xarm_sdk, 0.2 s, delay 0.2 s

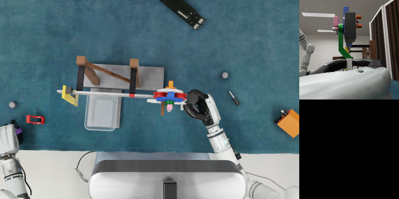R 384 -97 209, 6 86 50, 100 -7 -1, 9, tips 3 107 102, -9 117 134, -14 82 80, -29 82 69, -48 84 66. L 311 505 16, 39 -14 -91, 88 34 33, 18, tips -5 99 108, 14 115 135, 14 82 75, 29 81 63, 47 85 58. Camera 218 13 1135, 19 0 -98, 0 -100 0
right.set_servo_cartesian([383.5, -97.1, 208.7, -1.4, -59.8, -92.6])
right.set_gripper_position(81)
right.move_thumb(2.9, 107.0, 101.9)
right.move_index(-9.2, 116.7, 134.1)
right.move_middle(-13.7, 82.2, 80.0)
right.move_ring(-29.1, 81.9, 68.7)
right.move_little(-48.2, 84.3, 66.0)
left.set_servo_cartesian([310.8, 505.3, 16.0, 160.1, 14.6, 105.9])
left.set_gripper_position(160)
left.move_thumb(-5.2, 99.1, 107.6)
left.move_index(13.6, 114.7, 135.4)
left.move_middle(13.8, 82.1, 75.5)
left.move_ring(28.8, 81.3, 63.5)
left.move_little(46.8, 85.2, 58.2)

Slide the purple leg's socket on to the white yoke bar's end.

right.set_servo_cartesian([383.3, -96.8, 208.7, -1.4, -59.8, -92.5])
right.set_gripper_position(0)
right.move_index(-9.2, 116.5, 134.1)
right.move_middle(-13.6, 82.2, 79.8)
left.set_servo_cartesian([310.4, 504.7, 21.0, 160.4, 14.8, 106.0])
left.set_gripper_position(13)
left.move_thumb(-5.1, 98.7, 108.5)
